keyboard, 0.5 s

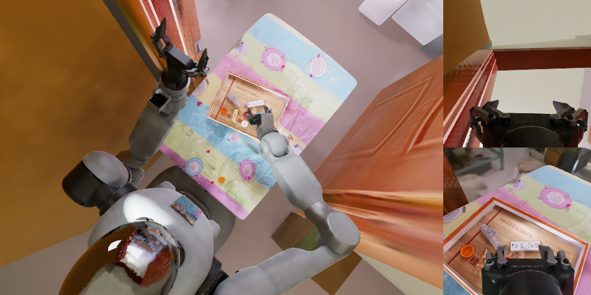R 156 1247 302, -9 75 66, 99 -1 15, 61. L -71 582 293, 25 -95 18, 80 10 -59, 102. Camera 1329, 1 99 10, 100 -1 0

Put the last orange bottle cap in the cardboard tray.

R> a2 r3 s2 x11
